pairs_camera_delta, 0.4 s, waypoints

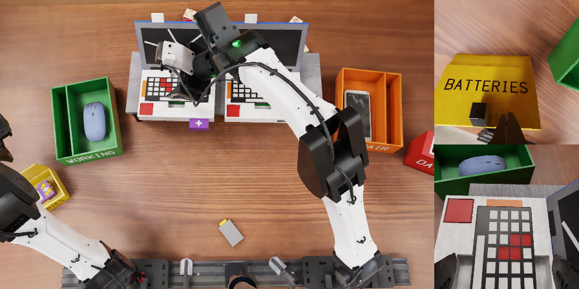R -99 -146 832, -72 17 67, 3 -96 28, 73. L -458 26 796, 12 46 88, 81 -56 19, 0. Camera 902, -2 -31 -95

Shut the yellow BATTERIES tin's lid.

R: position x=+0 y=+0 z=+0 grip=-1 | L: position x=+1 y=+6 z=+18 rotation rx=-0.6 ry=+1.2 rz=+1.1
